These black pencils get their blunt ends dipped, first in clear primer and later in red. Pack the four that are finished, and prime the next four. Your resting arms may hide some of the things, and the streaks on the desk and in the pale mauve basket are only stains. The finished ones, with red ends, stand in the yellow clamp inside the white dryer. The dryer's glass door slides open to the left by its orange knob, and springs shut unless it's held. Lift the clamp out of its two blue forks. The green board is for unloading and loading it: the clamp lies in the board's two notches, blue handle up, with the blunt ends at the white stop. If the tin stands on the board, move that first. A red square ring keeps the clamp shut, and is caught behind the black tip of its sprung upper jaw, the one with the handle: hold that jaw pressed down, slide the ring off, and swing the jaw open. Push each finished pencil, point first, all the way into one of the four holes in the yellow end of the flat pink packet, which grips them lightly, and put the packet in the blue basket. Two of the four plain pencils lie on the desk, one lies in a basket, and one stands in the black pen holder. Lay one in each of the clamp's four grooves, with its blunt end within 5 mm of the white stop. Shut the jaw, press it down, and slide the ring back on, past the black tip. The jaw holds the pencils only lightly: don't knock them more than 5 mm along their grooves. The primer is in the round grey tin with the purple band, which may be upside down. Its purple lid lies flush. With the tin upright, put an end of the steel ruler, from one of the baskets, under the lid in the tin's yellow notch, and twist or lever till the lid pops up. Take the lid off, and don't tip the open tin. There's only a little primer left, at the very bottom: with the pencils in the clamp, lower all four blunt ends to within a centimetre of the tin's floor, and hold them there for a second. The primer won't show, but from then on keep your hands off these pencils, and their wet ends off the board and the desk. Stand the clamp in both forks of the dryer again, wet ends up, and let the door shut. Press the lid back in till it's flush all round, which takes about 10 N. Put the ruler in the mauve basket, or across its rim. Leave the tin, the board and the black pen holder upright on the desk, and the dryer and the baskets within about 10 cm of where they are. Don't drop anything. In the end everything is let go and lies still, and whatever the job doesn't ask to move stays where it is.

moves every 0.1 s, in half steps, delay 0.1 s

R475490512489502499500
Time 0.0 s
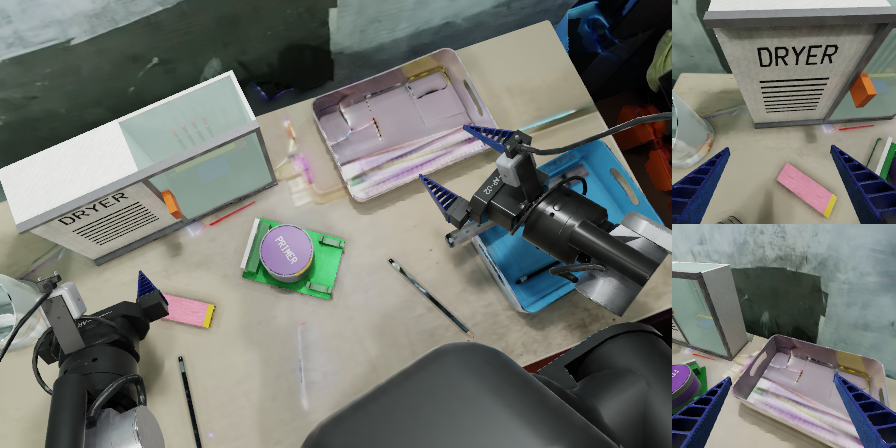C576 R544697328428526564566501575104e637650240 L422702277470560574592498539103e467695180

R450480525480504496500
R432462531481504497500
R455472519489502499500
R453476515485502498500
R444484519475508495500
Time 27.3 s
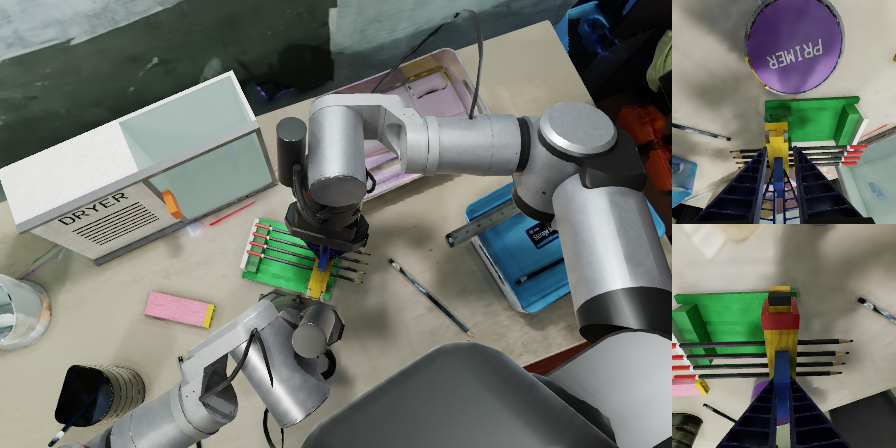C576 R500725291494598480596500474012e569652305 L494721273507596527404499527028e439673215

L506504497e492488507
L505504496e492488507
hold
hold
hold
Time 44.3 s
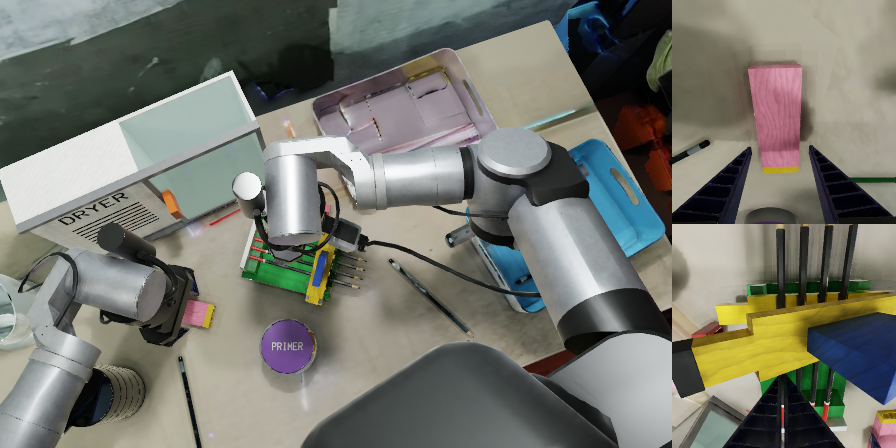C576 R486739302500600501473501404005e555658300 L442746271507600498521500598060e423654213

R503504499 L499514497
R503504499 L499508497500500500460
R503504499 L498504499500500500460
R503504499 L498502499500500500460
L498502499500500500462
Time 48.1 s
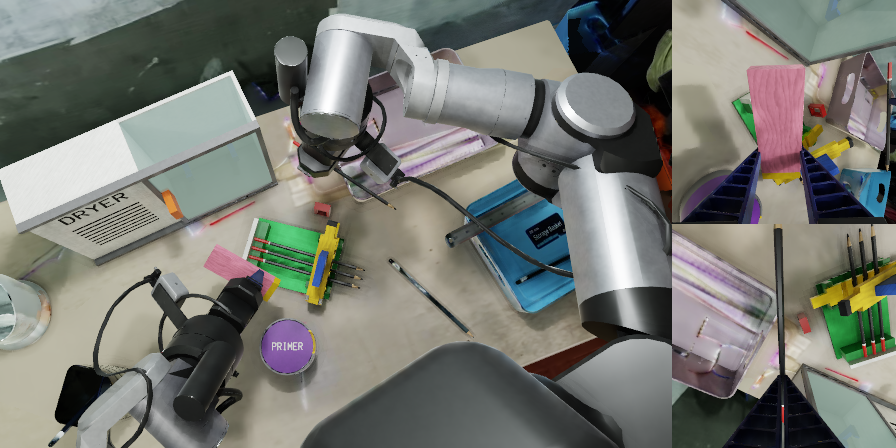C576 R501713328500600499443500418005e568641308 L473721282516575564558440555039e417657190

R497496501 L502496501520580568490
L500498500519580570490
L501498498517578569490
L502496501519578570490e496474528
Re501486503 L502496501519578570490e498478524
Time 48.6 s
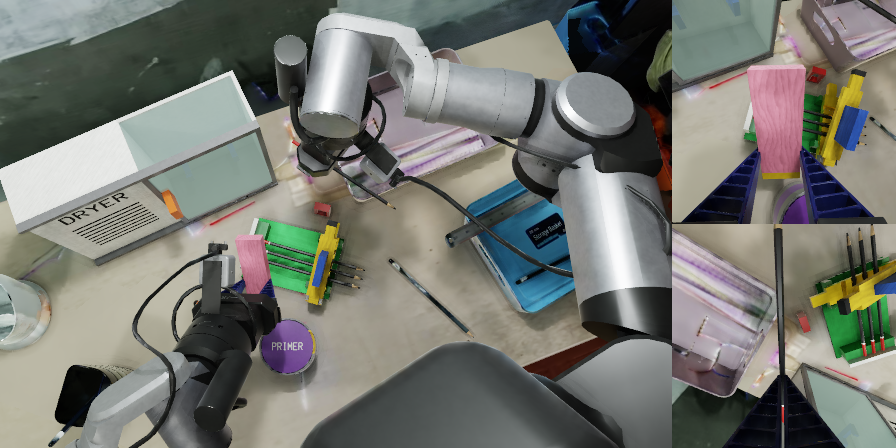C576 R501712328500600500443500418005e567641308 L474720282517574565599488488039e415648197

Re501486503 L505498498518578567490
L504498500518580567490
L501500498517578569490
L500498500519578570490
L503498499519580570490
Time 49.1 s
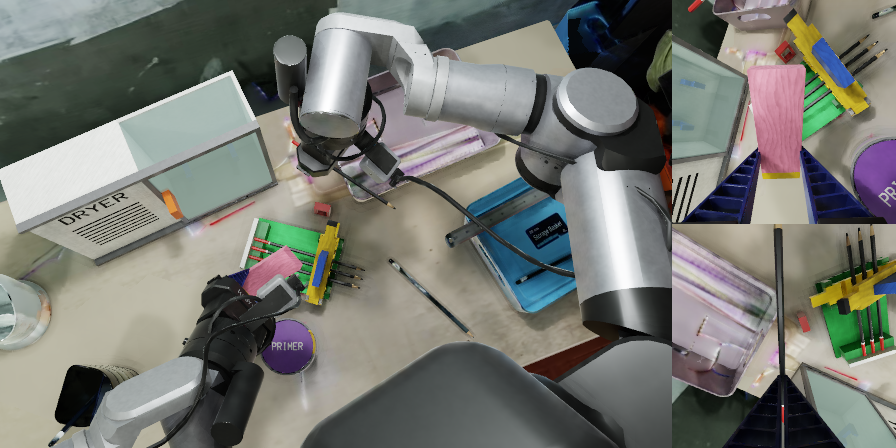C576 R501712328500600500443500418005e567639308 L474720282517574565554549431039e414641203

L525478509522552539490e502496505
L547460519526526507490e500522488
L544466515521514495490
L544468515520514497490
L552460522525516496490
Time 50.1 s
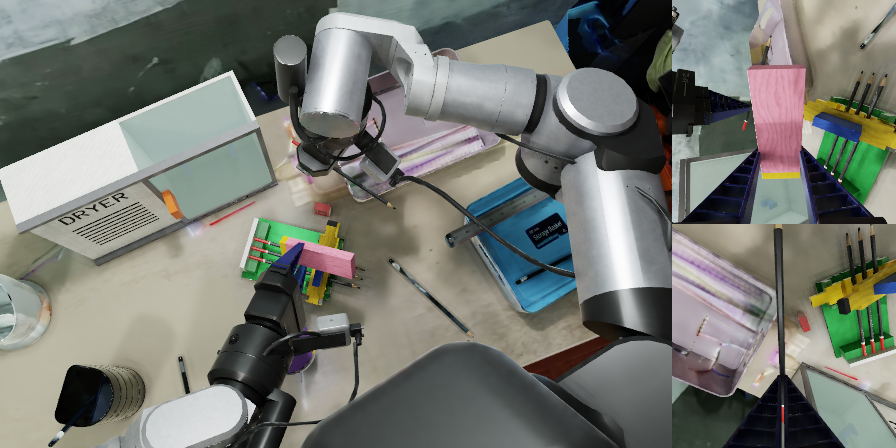C576 R501712328500600500443500418005e568639309 L496706291535546581508585448039e419652205

Re501488503 L561492518524510502490
L565496515522510501490
L561502513521508500490e539568496
L567506512522508501490e547572494
L569508511523508499490
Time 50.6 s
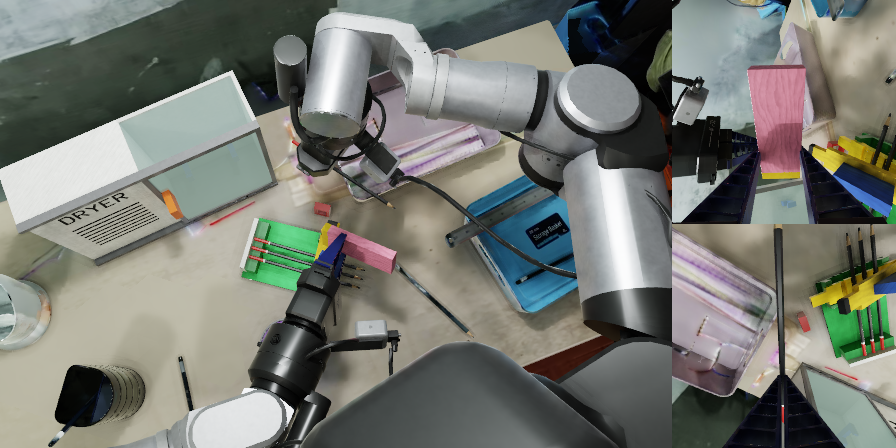C576 R501712328500600500443500418005e568638309 L512705295543528586503594467039e427666206

L544506508513504501490
L542512507512504500490
L558508511520506502490
L568514510520506502490
L548512508515504502490
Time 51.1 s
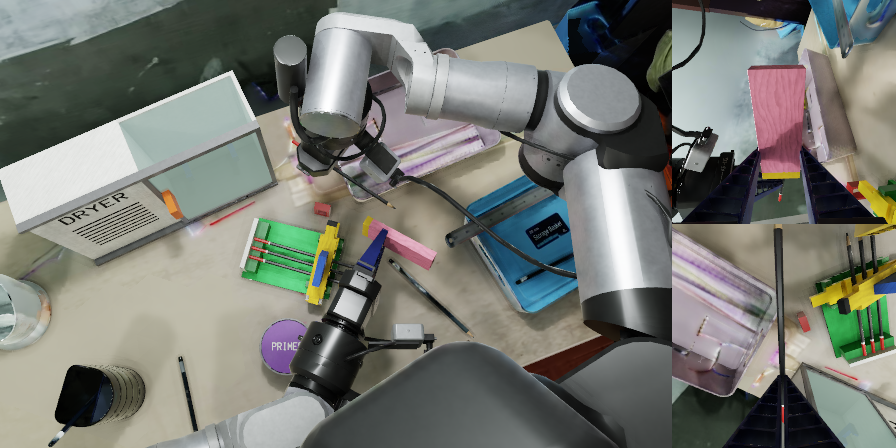C576 R501712328500600500443500418005e568638309 L527706297547514587501599484040e438677207

L538512505511504501490
L536510506511504501490
L537508504511504501490
L528508504509502500490
L523506504507502499490
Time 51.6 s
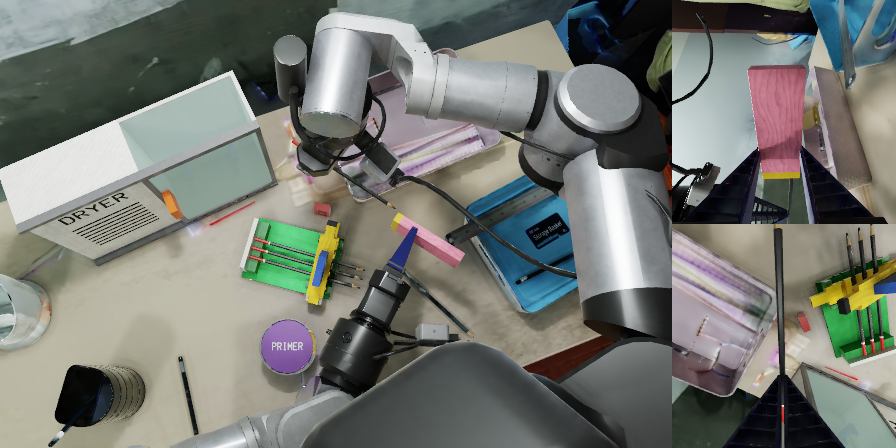C576 R501712328500600500443500418005e568638309 L536708299550505586500600494040e447683208

L519506503506502501490
L515504502
L512504500502502501490
L512502500504502500490
L512502502e514508496
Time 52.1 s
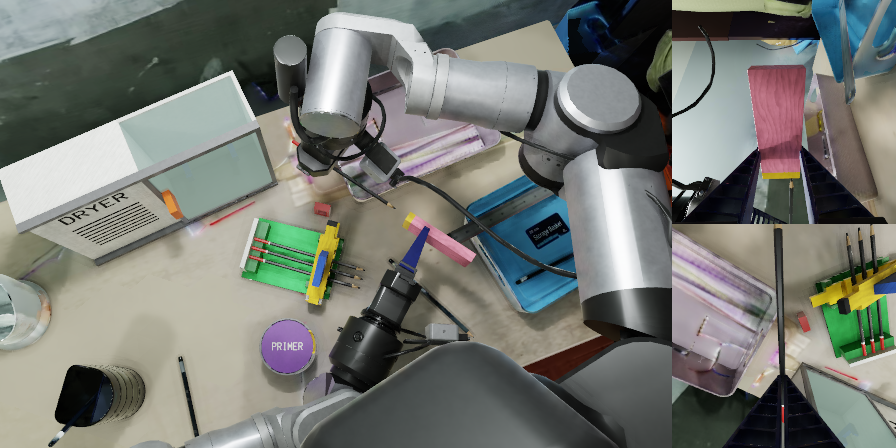C576 R501712328500600500443500418005e568638309 L540708299551502586500600498040e451684209

L512502502504502500490
L507500504
hold
hold
hold
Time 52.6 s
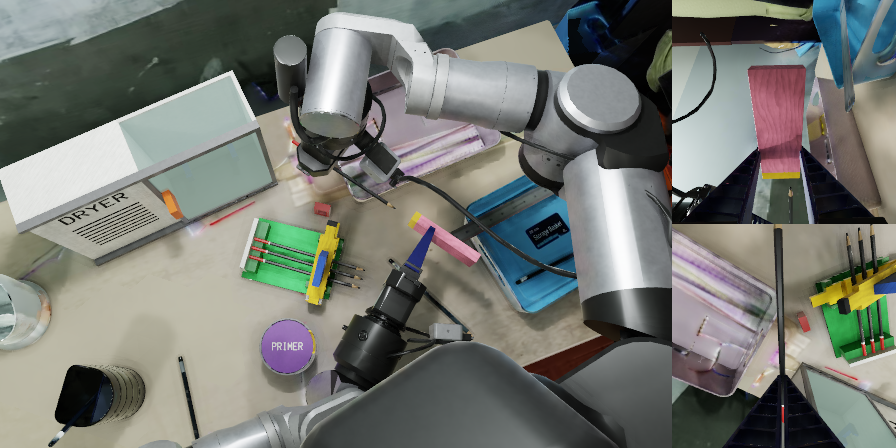C576 R501712328500600500443500418005e569638309 L542709300552500585500600500040e453685209

hold
R513502493
R524506486
R529506481
R524504481
R529502480
R535502474
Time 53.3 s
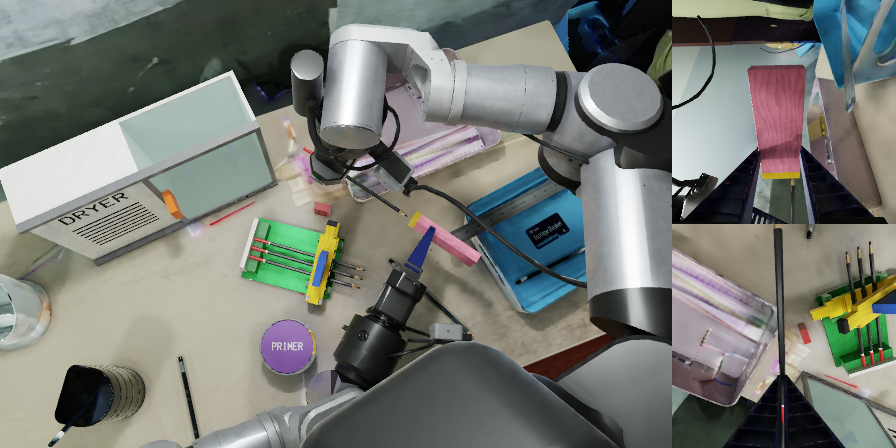C576 R507713324500600500443500418005e574637309 L542709300552500585500600500040e453685209

R546500466
R560504453 L492500502
R558508457 L483500511
R566514452495500493496 L471500519502490501490
R575518448494500490496 L461500524502488501490
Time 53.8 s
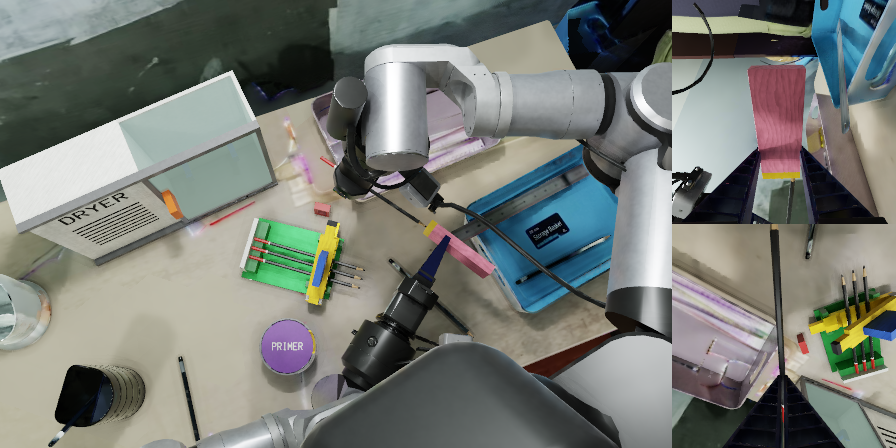C576 R514710319494600504442500418005e586635308 L548709295557501582501600499040e454686209

R577522444492500489496 L457500529502488501490
R537508470 L481500514
R523502483 L496500503
R525502484 L496500503
R526502482 L496500503
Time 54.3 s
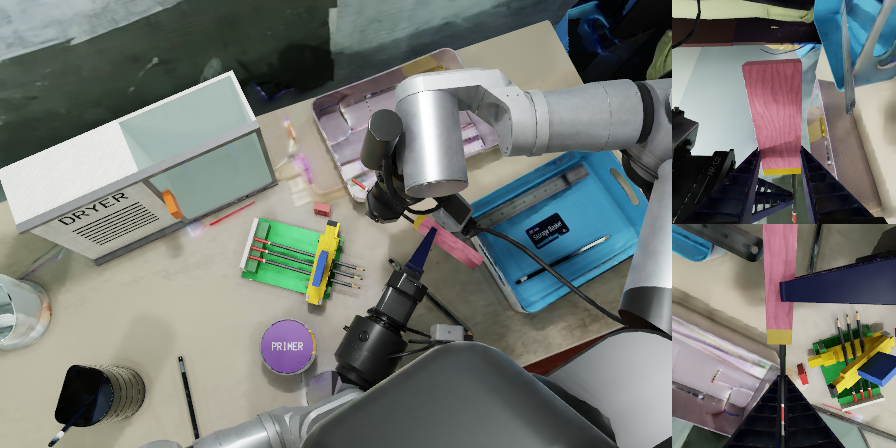C576 R526713311500600500442500418005e594634306 L542709299553500585500600500040e453685209

R519500486 L496500503
R514500492 L496500503
R511500492 L496500503
R513502493e510506494 L496500503
R513502493e510508494
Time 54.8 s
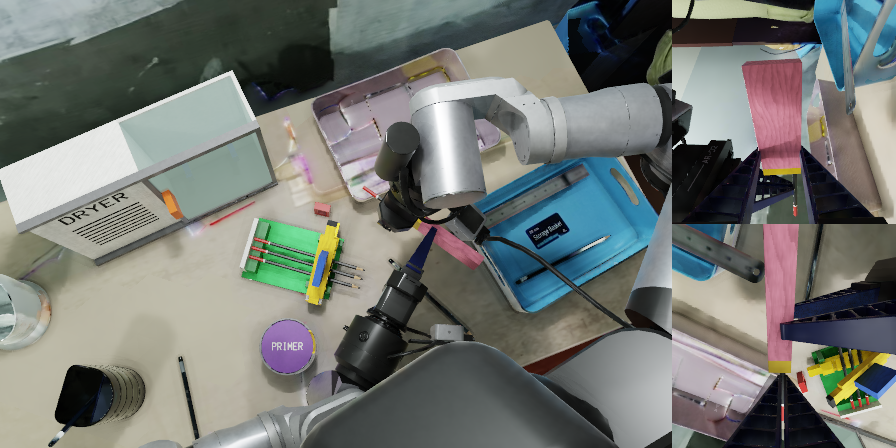C576 R529713308500600500442500418005e598632304 L542709299553500585500600500040e453685209

R514502492
R513500493
R509502496
R505502498
R504502500
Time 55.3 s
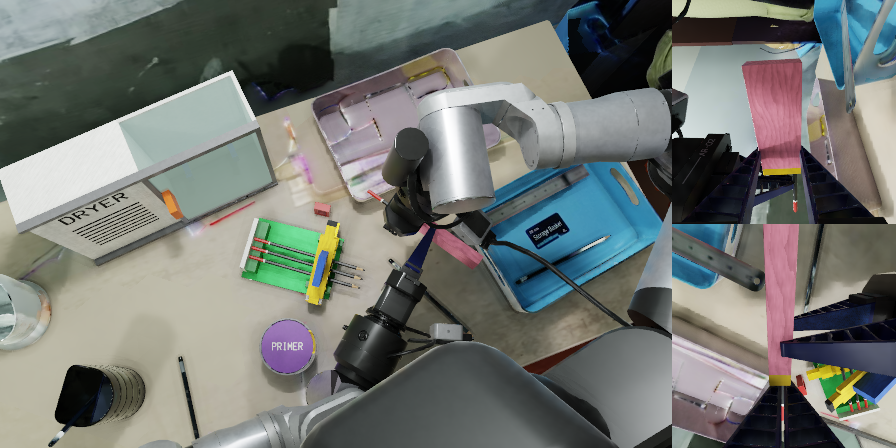C576 R531713306500600500442500418005e600633304 L542709299552500585500600500040e453685209

R504502500
R504502500
R505502498
R505502498
R504502500
R504502500
R504502500
R504502500
R504502500
R506500497
R509500496
R510502494
R500500500
R500500500500500500496
R498498499
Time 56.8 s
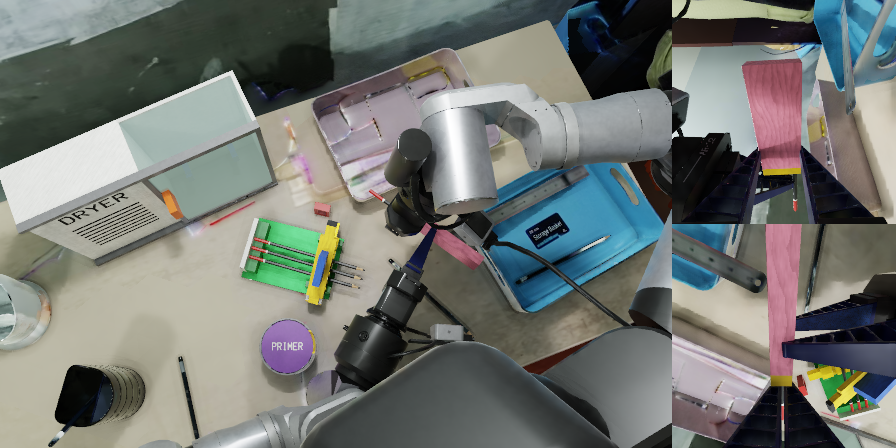C576 R532713306499600501442500419005e601632303 L542709299553500585500600500040e453685209

hold
hold
hold
R501500498500500500514
R501500498500500500510
R500500500500500500507
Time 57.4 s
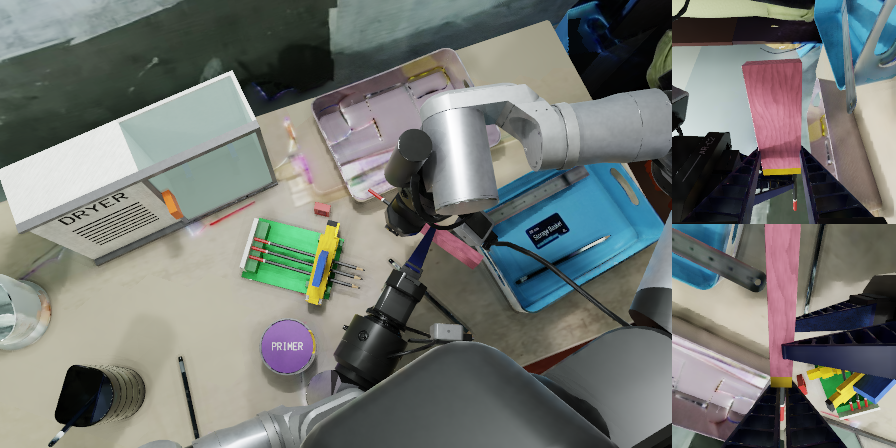C576 R532713306499600501442500418010e601632303 L542709300552500585500600500040e453685209

L505500496
L505500496
L505500496
R473484508 L505500496
R448470515 L505500496
R437464518 L504502497
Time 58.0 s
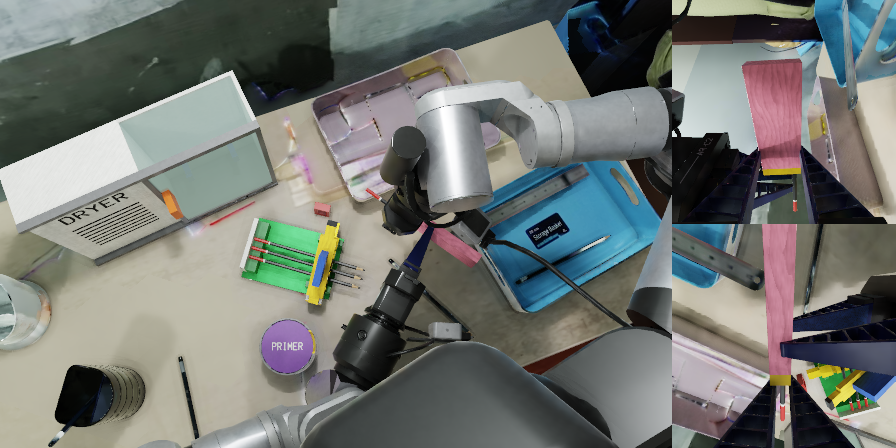C576 R528710307500600500442500418014e596633305 L542709300552500585500600500040e453685209

R434480516
R429494513502498501500
R425500511500496500500
R450500509
R455514498500492500500
